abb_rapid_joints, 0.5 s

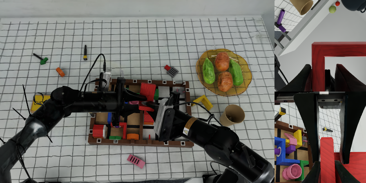R joints 46 55 -43 8 17 -60, 215 -58 287, 60 67 -43, 69 -17 70, 12. L joints -28 83 -58 -86 53 -26, 232 -34 283, 7 -95 -30, 68 -17 71, 23. Camera 0 -2 866, 42 -3 -91, -4 -100 2
T_ROB_R: MoveAbsJ [46.1,54.7,-43.5,8.3,17.4,-59.9], vmax, fine, tool0;
T_ROB_R: g_MoveTo 11.7;
T_ROB_L: MoveAbsJ [-27.6,82.5,-57.5,-86.2,53.4,-25.6], vmax, fine, tool0;
T_ROB_L: g_MoveTo 23.3;

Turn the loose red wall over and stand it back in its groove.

T_ROB_R: MoveAbsJ [46.2,54.6,-43.9,7.8,17.2,-59.4], vmax, fine, tool0;
T_ROB_R: g_MoveTo 0.0;
T_ROB_L: MoveAbsJ [-21.7,78.9,-56.1,-83.0,59.1,-27.5], vmax, fine, tool0;
T_ROB_L: g_MoveTo 22.7;
